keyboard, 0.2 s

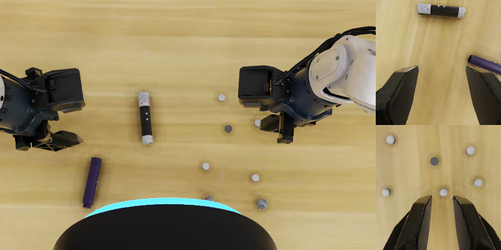R 101 810 263, -38 93 2, 8 2 100, 20. L -119 789 251, 50 86 11, 20 0 -98, 44. Camera 842, 1 95 30, 100 -1 0

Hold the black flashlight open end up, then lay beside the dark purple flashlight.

R> x1 L> d9 f1 w2 q8 z2
